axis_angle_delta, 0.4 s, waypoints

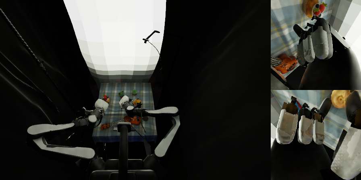R 439 -26 22, -10 -3 -99, -90 -42 11, 31, tips 41 102 70, 45 49 82, 26 79 3, 39 82 -12, 57 74 -22. L 368 200 97, -1 0 -100, 96 -29 0, 54, tips 21 -113 82, 23 -37 89, 19 -76 14, 35 -76 4, 52 -75 -7. Camera -110 -32 1122, 55 -4 -83, -4 -100 2

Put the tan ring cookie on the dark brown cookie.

right position: -3.4 -4.4 4.6; rotation: 0.02 -0.36 -0.93 8.4; gripper: 2.3; thumb: 0.0 0.0 0.0
left position: 0.0 0.0 0.0; gripper: 6.0; thumb: 0.0 0.1 0.0; index: 0.0 -0.1 0.0
